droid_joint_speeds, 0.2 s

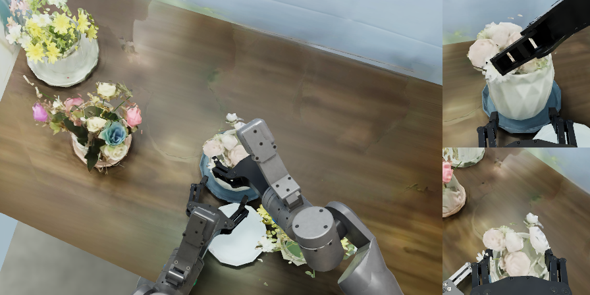R joints 6 28 -48 -111 33 41 -16, 390 25 105, 61 50 -61, 64 -77 0, 72. L joints 27 17 35 -97 -4 -7 18, 330 39 31, 89 -32 -31, -34 -94 0, 72. Camera 124 20 1152, 25 3 -97, 11 -99 0

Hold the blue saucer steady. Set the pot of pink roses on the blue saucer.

[-0.20, 0.24, 0.17, -0.55, 0.15, 0.25, -0.14, 0.00, 0.04, 0.03, 0.00, -0.13, 0.00, 0.10, 0.01, 0.00]
